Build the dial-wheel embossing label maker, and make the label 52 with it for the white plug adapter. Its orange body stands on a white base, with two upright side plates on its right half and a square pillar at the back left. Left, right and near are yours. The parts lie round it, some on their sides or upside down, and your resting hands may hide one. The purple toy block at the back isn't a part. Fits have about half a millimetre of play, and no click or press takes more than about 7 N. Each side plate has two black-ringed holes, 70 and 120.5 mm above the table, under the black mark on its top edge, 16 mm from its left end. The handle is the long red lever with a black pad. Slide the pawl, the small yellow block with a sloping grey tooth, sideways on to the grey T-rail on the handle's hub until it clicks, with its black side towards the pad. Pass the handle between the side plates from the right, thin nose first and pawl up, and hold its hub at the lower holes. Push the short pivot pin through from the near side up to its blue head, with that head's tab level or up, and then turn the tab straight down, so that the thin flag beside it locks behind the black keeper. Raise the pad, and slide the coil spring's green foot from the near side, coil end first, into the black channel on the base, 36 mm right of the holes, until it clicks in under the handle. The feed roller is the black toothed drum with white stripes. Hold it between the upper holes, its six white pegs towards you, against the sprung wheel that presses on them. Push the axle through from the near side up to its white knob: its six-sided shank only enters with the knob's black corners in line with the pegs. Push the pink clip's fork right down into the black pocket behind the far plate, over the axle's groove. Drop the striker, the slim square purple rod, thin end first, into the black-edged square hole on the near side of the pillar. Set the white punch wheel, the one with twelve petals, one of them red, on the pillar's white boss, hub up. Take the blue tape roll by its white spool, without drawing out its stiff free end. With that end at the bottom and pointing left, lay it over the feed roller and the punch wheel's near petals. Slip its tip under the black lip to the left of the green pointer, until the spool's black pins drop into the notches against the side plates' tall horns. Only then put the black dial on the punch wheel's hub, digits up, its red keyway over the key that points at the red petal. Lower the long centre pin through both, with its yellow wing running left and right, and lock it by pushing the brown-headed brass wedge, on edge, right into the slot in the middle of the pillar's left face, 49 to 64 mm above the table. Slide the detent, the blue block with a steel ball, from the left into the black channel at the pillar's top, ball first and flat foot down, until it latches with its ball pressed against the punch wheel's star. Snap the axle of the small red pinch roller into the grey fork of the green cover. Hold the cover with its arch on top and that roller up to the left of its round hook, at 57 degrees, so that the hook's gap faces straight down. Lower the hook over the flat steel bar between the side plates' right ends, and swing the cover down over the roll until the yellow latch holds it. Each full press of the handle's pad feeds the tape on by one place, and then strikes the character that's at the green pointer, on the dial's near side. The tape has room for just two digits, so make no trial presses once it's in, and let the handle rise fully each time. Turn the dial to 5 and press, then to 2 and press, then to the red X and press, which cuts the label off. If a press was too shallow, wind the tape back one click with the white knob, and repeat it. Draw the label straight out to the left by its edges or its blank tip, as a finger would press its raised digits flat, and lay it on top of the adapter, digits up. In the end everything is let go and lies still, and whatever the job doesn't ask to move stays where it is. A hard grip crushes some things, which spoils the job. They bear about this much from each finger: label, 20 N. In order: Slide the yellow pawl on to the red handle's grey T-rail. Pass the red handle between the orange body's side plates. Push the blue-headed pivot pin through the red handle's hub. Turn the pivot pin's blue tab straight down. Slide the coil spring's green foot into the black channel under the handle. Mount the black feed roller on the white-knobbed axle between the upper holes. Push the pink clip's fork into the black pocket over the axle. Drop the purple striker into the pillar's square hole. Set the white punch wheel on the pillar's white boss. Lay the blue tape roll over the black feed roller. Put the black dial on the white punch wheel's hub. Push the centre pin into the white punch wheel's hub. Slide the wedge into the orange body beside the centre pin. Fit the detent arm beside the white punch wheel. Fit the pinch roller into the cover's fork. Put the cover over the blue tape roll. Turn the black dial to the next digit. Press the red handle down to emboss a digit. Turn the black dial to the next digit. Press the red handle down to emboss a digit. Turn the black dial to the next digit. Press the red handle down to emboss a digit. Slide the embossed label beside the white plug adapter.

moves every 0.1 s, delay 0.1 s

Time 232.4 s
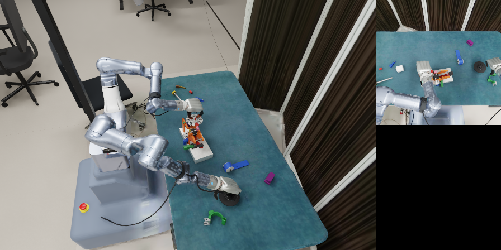C547 R540755368475596510593521531060e470649355 L508741483501600499593500537023e457674506

L500503500
L500503500
L500503500
L500503500
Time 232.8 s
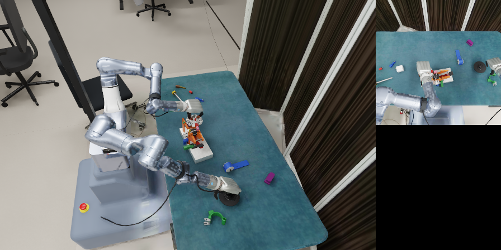C547 R540755368475596510593521531060e470649355 L508743483501600499593500537023e457675506

L500503500
L500503500
L500502500
hold
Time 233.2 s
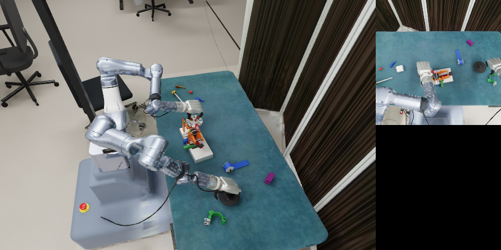C547 R540755368475596510593521531060e470649355 L508744483501600499593500537023e457675506

hold
hold
L500500500
hold
L499499500
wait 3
L500501500
L501502500
L501502500
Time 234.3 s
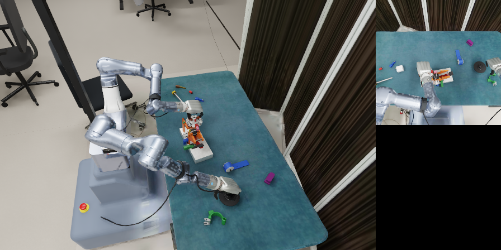C547 R540755368475596510593521531060e470649355 L508744483501600499593500537023e457675505

L500502499
L500500500
L500500500
hold
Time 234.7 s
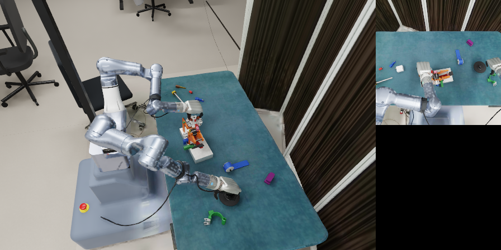C547 R540755368475596510593521531060e470649355 L508744483501600499593500537023e456676505

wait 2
L500500500500500500520
L500500500500500500520
L500500500500500500515
hold
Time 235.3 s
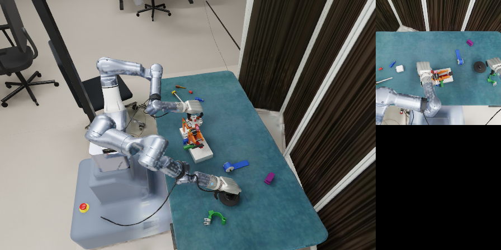C547 R540755368475596510593521531060e470650356 L508744483501600499593500537031e457675506

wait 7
R504500513499499498500 L500486500
R508500525499498496500 L500472500
R509502536499497496500 L499476500497504497506
R509504536499497496500 L496488499494509496506
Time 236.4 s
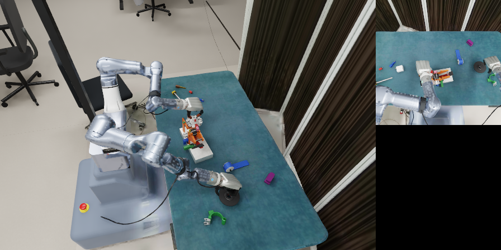C547 R543755374479597508593518532060e473650360 L508738483501600498594500535032e457672508

R509504536499497496500 L495495502494509497505
R509506534499498497500 L497496501493509497506
R510507534499499497500 L496498500493510497506
R510508535499499497500 L496499501493510496500
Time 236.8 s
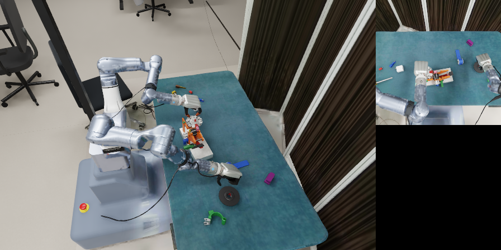C547 R547756388483598507593513535060e477654370 L506735482505599488597498522036e455670519

R509510535 L495500502493509496506
R509512535499500499500 L495500502494509496506
R510513534 L495499502494510496500
R509514535499501500500 L493499503493510495506
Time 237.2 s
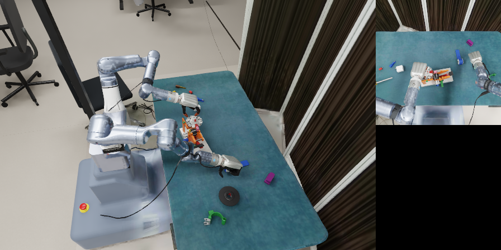C547 R551761404486599505593511534060e480660384 L503735482508597475600493507040e449670533

R509515534 L492499505492510495505
R508514533 L492499505493510496500
R508513530499501500500 L490499507492511495506
R508512529 L486499509490513494506
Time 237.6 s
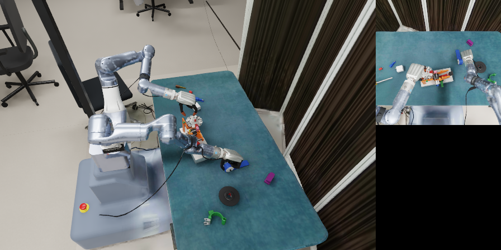C547 R555766416486599504594512532060e479667395 L500734484510592462599486494043e437669547

R504508520 L483499513490514493507
R500503507 L482500515490513492506
L480501517490513492506
L479501517491514493505
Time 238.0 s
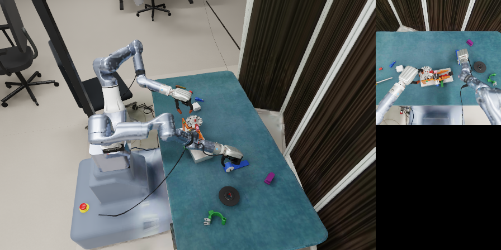C547 R556768421486599504594512532060e478671401 L493733488511581442594473481048e417669560

L478501519492514492507
L479501519493514491506
L477501520493514492508
L478497519491515493507
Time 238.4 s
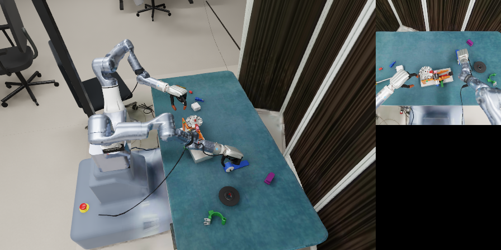C547 R556768421486599504594512532060e478671401 L484733496506569428587461470054e406671563

L486498511495510496505
L488498507497508497508
L488496510494508498508
L489498512495507498506
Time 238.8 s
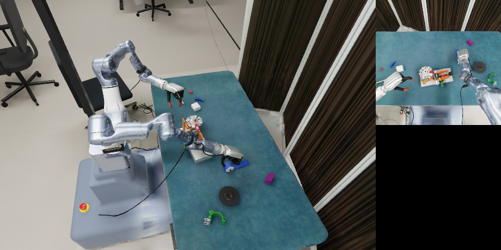C547 R556768421486599504594512532060e478671401 L478732502499563422581455463060e408672563

L490498507496506498500
L494499504498504499500
L495499503498503500506
L495498504497503500506
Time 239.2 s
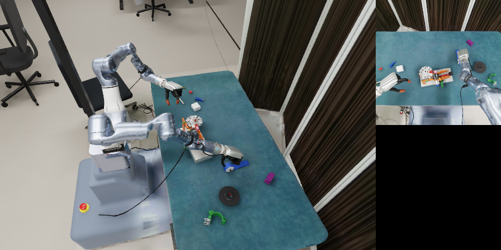C547 R556768421486599504594512532060e478671401 L475731505495559419578452460062e409675562

L495499504498504499500
L495499504498504499500
L495499504498503499500
L495499504498503499500
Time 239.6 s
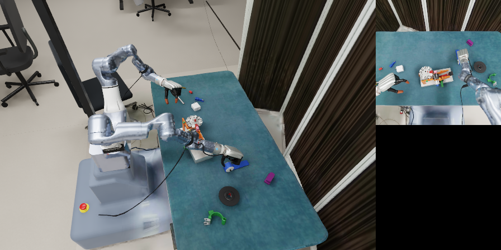C547 R556768421486599504594512532060e478671401 L474731507492557418576451458064e410677561

L497499501
hold
hold
hold
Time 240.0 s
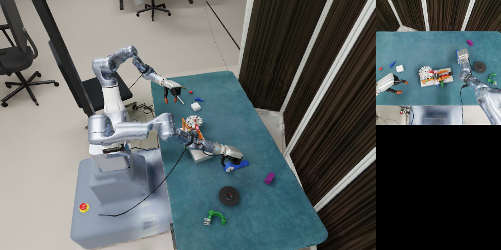C547 R556768421486599504594512532060e478672401 L473730508490555417575449458064e410678561

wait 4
R500507501
R500512502
R498512501
R498511500
R499509499
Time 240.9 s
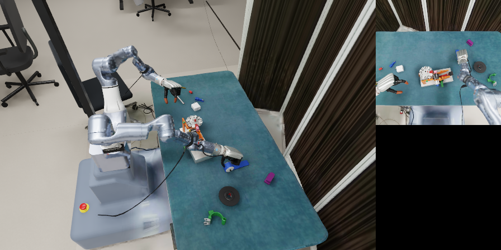C547 R556771422487599504594511532060e477675402 L473730508490555417575449458064e410678561

R498510499
R498510499
R498509499
R498510499
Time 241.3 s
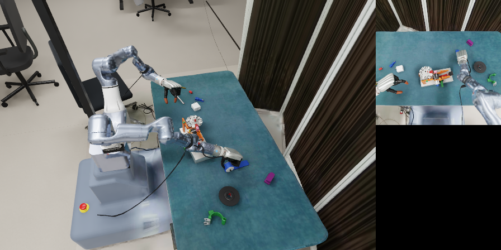C547 R556774422487599504594511532060e476678402 L473730508490555417575449458064e410678561

R498507499
R498504500500500501488
R499502500500500501488
R499502500500500501495
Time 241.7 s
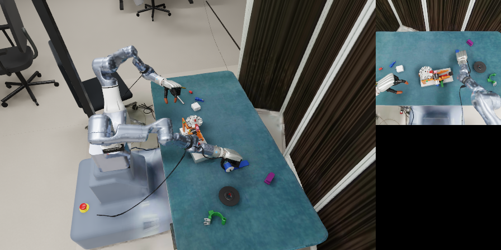C547 R556775421486599504594512532052e475680402 L473730508490555417575449458064e410678561

R498502500
R498502500
hold
hold
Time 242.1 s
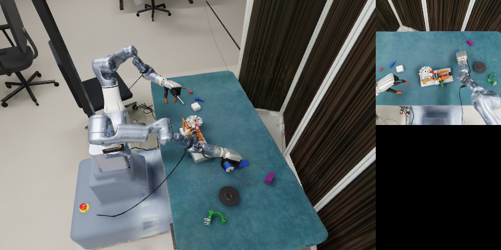C547 R556776421486599504594512532051e475680402 L473730508490555417575449458064e410678561

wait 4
R500500500500500500460
R500500500500500500460
R500500500500500500462
R500500500500500500462
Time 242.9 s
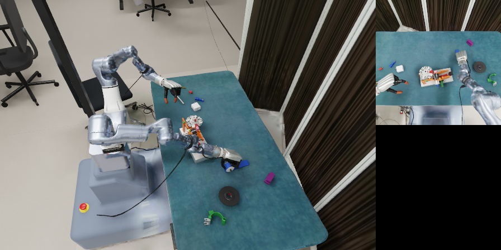C547 R556776422486599504594512532042e475680402 L473730508490555417575449457064e410678561

R500500500500500500462
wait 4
R500487500
R500475500
R503466501
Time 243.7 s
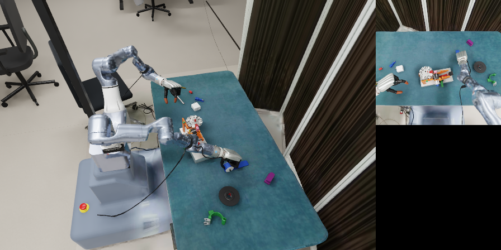C547 R554773421484599503594514533042e476675402 L473730508490555417575449457064e410678561

R504464500
R503478501
R502491501
R500498501
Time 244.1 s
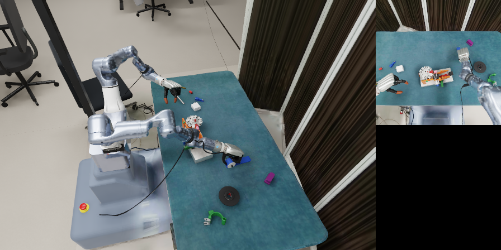C547 R555764421485599504594513532042e479666401 L473730508490555417575449457064e410678561

R501498502
R503497502
R503497502
R501498501
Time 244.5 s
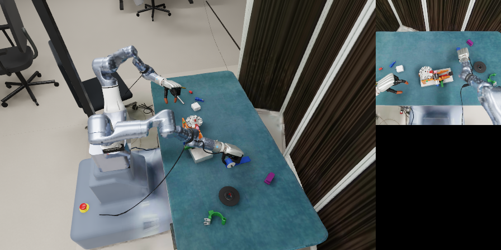C547 R555764421485599504594513532042e479666401 L473730508490555417575449457064e410678561

hold
hold
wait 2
R496494499501495498490
R492488497501491497490
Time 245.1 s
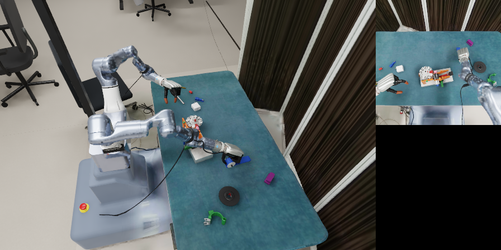C547 R555762422487599505593511535042e479664398 L473730508490555417575449457064e410678561

R487483491501487496490
R484479491502484496490
R482477490502483495490
R482477491502483495490
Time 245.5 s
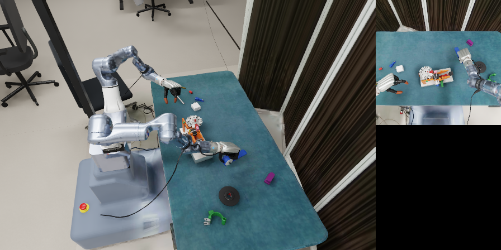C547 R550755420491600505585505553042e480658386 L473730508490555417575449457064e410678561

R481478493502482496490
R482478495502482496490
R482478497502482497490
R481479500501482498490
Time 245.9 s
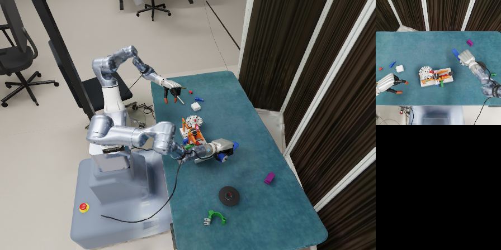C547 R541745420496600508565497576042e477651370 L473730508490555417575449457064e410678561

R481480502500482498490
R481481505499481499490
R481482508499481500490
R482482509498481499490
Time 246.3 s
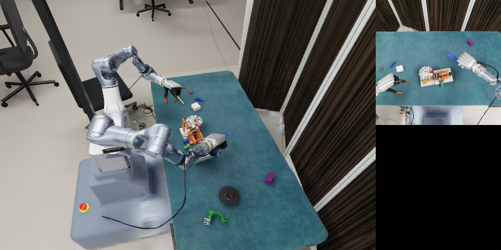C547 R532737424493599508542496591042e474645365 L473730508490555417575449457064e410678561

R482483511498481499490
R482483512499481500490
R483484512498481500490
R484485512497480499490
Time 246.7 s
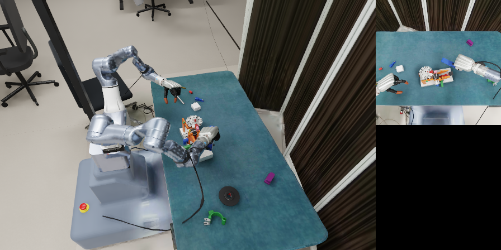C547 R524730429490599504516498599042e473640367 L473730508490555417575449457064e410678561

R486488513496480499490
R488492513496481498490
R490497513494482498490
R491500513493482498490
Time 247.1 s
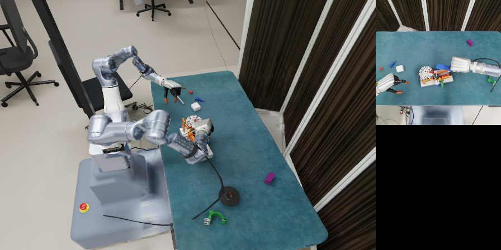C547 R518726435491600495488504599042e475639374 L473730508490555417575449457064e410678561

R494501514493482497490
R494503513492482497490
R496509509493487498490
R498513506495492498490
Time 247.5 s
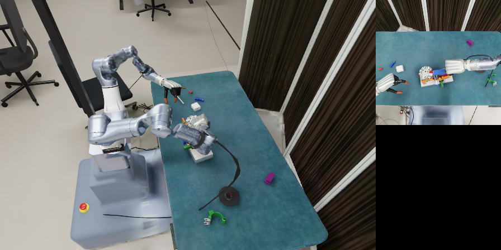C547 R516727440497599484466514593042e477641382 L473730508490555417575449457064e410678561

R499515503496495499490
R499510502497497499490
R499508500
R500508499
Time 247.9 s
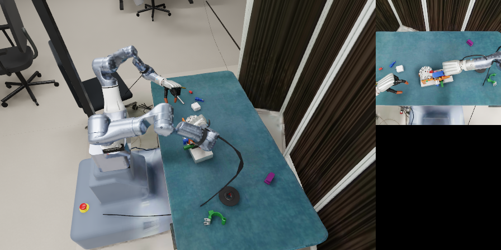C547 R515731441500598480462518590042e478643386 L473730508490555417575449457064e410678561

R499510499498500500490
R500510499
R500510499
R500508499
